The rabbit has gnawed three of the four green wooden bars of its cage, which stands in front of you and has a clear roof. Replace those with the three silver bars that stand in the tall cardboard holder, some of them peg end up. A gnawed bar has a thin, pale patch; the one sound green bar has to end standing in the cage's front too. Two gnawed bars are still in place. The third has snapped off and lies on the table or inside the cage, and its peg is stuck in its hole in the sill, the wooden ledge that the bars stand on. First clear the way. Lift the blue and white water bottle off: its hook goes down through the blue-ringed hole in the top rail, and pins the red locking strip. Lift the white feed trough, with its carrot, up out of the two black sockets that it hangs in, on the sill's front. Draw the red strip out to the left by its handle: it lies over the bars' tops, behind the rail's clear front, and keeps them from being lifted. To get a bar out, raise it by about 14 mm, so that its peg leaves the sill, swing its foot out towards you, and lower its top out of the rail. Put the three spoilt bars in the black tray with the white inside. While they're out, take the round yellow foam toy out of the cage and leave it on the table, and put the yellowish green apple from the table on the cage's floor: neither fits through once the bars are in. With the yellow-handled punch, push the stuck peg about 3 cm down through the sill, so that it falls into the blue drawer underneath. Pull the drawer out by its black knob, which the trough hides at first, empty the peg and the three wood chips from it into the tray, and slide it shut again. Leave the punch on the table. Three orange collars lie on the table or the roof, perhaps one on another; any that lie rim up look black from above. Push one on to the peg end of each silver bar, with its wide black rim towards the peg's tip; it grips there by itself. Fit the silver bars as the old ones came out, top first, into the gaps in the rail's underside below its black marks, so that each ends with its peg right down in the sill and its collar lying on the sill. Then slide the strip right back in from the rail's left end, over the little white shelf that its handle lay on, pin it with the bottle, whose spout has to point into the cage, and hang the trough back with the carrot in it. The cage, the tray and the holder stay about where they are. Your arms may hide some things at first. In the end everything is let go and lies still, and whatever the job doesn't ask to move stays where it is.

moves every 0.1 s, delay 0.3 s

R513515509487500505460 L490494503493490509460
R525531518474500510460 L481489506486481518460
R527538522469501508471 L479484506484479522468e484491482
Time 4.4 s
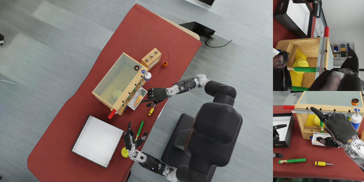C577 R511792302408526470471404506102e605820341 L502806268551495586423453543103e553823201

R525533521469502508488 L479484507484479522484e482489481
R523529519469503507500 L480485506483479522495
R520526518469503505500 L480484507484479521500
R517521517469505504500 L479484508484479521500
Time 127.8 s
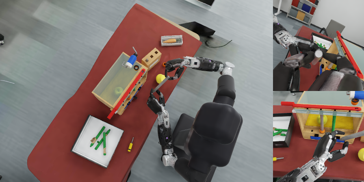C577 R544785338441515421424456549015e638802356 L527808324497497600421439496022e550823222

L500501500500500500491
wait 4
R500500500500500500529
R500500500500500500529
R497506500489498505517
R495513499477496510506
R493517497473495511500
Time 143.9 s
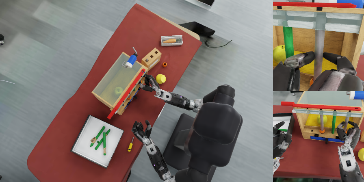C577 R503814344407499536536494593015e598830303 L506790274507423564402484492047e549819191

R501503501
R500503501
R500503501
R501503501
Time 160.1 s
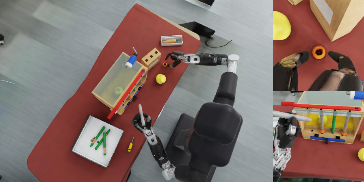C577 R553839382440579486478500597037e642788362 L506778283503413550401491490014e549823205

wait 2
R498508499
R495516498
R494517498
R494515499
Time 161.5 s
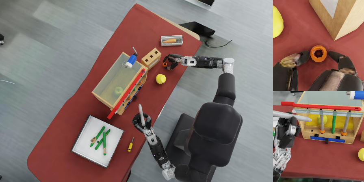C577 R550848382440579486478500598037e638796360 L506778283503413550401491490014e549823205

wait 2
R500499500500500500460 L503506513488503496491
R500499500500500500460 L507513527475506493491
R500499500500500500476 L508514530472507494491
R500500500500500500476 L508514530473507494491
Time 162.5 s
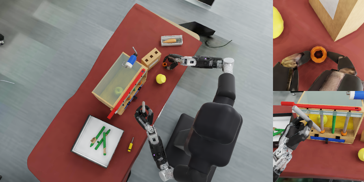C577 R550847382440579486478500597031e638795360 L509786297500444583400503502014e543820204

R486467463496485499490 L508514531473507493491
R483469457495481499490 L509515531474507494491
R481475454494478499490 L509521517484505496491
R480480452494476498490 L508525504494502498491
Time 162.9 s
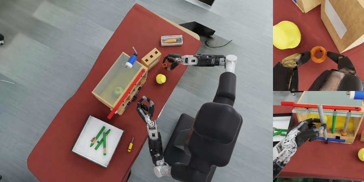C577 R547835374443579478467503594031e638789363 L512793310506484598402517509014e536817210

R479488450494476498490 L504519499
R478494449493477498490 L501506499
R478500449493479497490 Le491494496
R478502449494480498490 Le489492495
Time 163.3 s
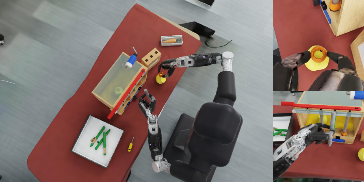C577 R539826354457577453439513578031e631787366 L516802316511504599404524510014e534815216

R479503448494482498490 L498500499
R479503448495484498490
R479504447495486498490
R480503447495487498490
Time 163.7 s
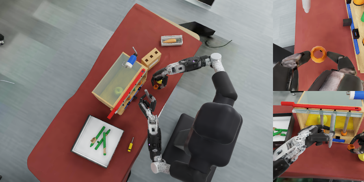C577 R530826332477573435419522554030e616793365 L516803316511504599404525510014e532814214

R489502470497492498490 Le494495498
R497500492 Le494495498
hold
hold
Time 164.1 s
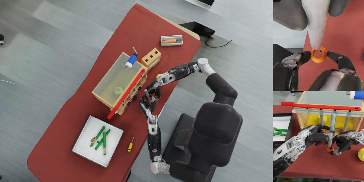C577 R522827312492568427411528535030e600799361 L516803316511504599404525510014e532813214

hold
L498504501
L498509501499500498491
L501511500
L503512498
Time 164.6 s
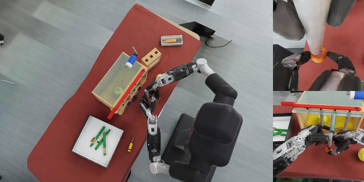C577 R522828311493568427410528535030e599799360 L516803316511504599404525510014e530812214

L504513497e499499494
L504514497e499499494
L503513497
L503514497
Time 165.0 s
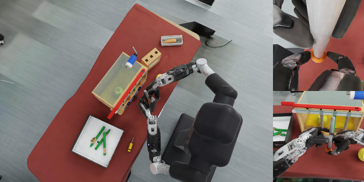C577 R522828311494568427410528534030e599799360 L516807316511504599404526510014e531813213

L503513497
L501504499
hold
hold
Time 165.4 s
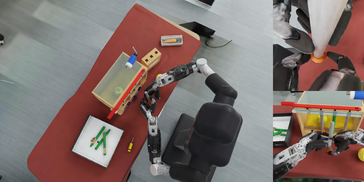C577 R522828311494568427411528534030e599799360 L517812315511505599404526509014e531813211

hold
R500500500500500500532
R500500500500500500532
R501492510500500500520
R503484520500500500506
R505475530509504507500
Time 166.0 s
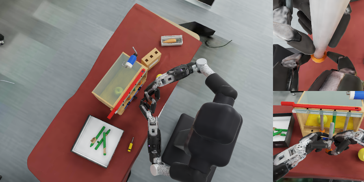C577 R522828311494568427410528534039e599799361 L517812314511505599404526510014e531813211

R506471533516506514500
R508467535521508518500 L490500486504493505491
R509465535524510520500 L480501472508486510491
R508463536525510522500 L480509473502477508491
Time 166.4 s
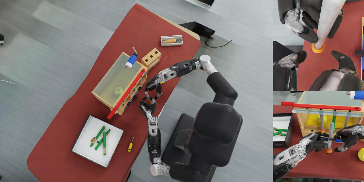C577 R523819319486573433410519539049e604793364 L517813314511505599404527510014e532813210

R507463537525510521500 L485513480496470504491
R504464539525511521500 L484512484494469501491e540524512
R501464539524511521500 L477513484492469500491e551526523
R496468539524511520500 L467513483491470498491
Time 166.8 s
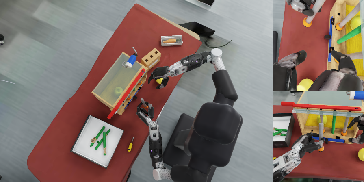C577 R526803335454582465417475550049e616782369 L510815305484501599402515484014e537816205

R491472539525511521500 L460514482490471497491
R483480537524511521500 L463507495494481498491e520503539
R476487535524511520500 L469503510498492498491
R466498529522510519500 L473497516
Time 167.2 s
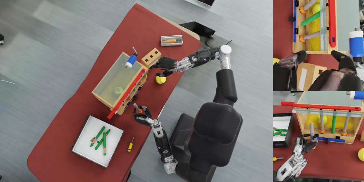C577 R524788351426567504440433544049e622775371 L497820298443512581419507442014e552824214

R460506526521510518500 L475495518e489491526
R464510519512506510500 L486496512e501495521
R470510515503502503500 L497497505
R484505509
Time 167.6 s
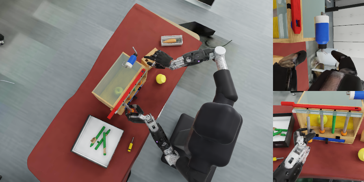C577 R512783365413535535471407521049e616779370 L484821301433517572427505432014e554823226

R496502503
hold
hold
L499495501501500501491
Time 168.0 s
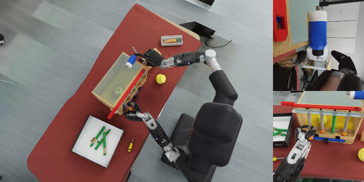C577 R503786370413527540478404516049e606785368 L482821303433517573427506432014e554822231

L498491502501500502491
L497489502502500504491
L496488502503500505491e506499509
L495489503503500505491e508499511
L496491504505500504491
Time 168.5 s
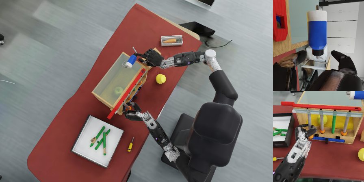C577 R503786370413527540478404516049e606785368 L482819303433515573427505432014e554822231

L495492504505500507491
L494494503505500509491
L492498503506500511491
L491500504507500512491e498497506
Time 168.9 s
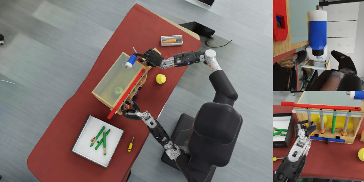C577 R503786370413527540478404516049e606785368 L480814305432505573427503432014e555821234

L494502503504500508491e502498508
L498504502502500502491
L499506501
L500509501
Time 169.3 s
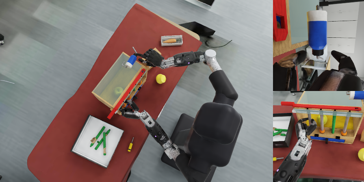C577 R503786370413527540478404516049e606785368 L477813306433487573426498432014e553821235

L500507500
L500504500
L500504500
L500504500
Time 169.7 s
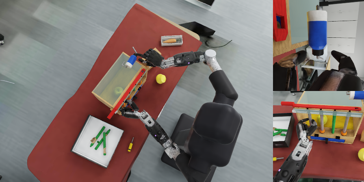C577 R503786370413527540478404516049e606785368 L477814307433485573426498432014e553820236

L499503500
L499503500
L500503500
L500503499
L500503499
L500503500
L500503500
L500502500
L500502500
L500502500
L500502500
L500505499
L500508499
L500511499
L499513499
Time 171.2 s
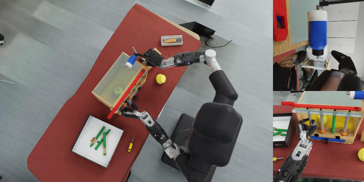C577 R503786370413527540478404516049e606785368 L477815307433485573426498432014e553820236

L499508499
L500505499
L500505499
L500505499
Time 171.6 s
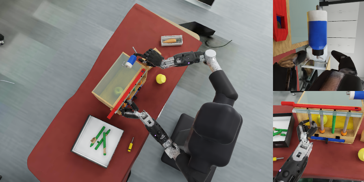C577 R503786370413527540478404516049e606785368 L477817307434485573426498433014e553820236

L500505499
L500505499
L500505499
L500505499
L500505499
L500505499
L500505499
L500505499
L500505499
L500502500500500500521
L500500500500500500521
L508502491500500500512
L517503481500500500505
L524508470497501508500
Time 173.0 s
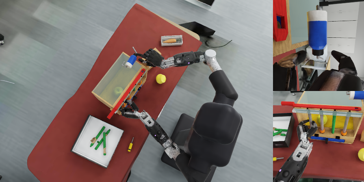C577 R503786370413527540478404516049e606785368 L477817307434485573426498433017e554821235

L527509463495503516500
L526510459491503523500
L525507459487502529500e519506458
L522502462484498530500e518503465
